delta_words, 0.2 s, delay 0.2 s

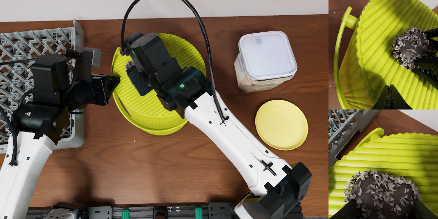R -65 600 317, -42 72 56, 79 -2 62, 44. L -127 604 283, 60 56 57, 79 -52 -32, 0. Camera 885, 0 95 32, 100 0 0

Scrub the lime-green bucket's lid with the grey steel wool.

R right 26 down 9 near 2 tipnear 2 cw 1 close 6 L down 8 tipnear 2
